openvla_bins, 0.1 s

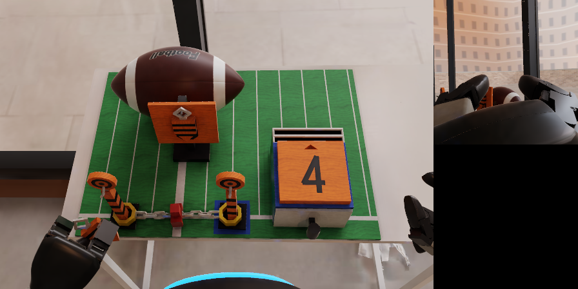R 273 60 581, -69 -73 1, 68 -63 37, 35, tips -13 62 129, -14 105 126, -48 44 59. L -193 141 693, 9 -34 94, 72 -62 -30, 38, tips 11 63 125, 12 110 132, 47 44 55. Camera 757, -5 -52 -85

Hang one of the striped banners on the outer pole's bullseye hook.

128 128 128 128 128 128 108 128 128 128 128 128 128 128 128 128 131 125 127 131 128 141 0 128 128 128 128 128 128 128 128 128
